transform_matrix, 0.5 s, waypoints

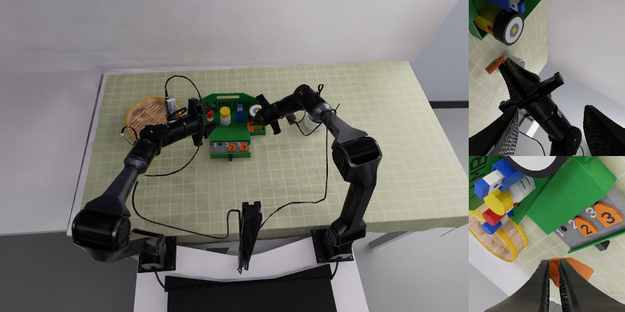R 400 -49 164, 15 68 -72, -71 -44 -56, 6. L 338 87 285, 60 -72 -35, 52 2 85, 49. Camera -196 48 991, 48 -2 -88, -5 -100 0
right matrix: 0.693 -0.706 0.150 0.400 -0.592 -0.437 0.677 -0.049 -0.412 -0.557 -0.721 0.164; gripper: 0.006
left matrix: 0.608 0.522 0.598 0.338 0.693 0.018 -0.721 0.087 -0.387 0.853 -0.351 0.285; gripper: 0.049

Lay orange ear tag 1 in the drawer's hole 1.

right matrix: 0.044 -0.977 0.210 0.378 -0.415 0.174 0.893 0.001 -0.909 -0.126 -0.398 0.253; gripper: 0.000
left matrix: 0.626 0.524 0.577 0.334 0.669 0.020 -0.743 0.080 -0.401 0.851 -0.339 0.290; gripper: 0.050
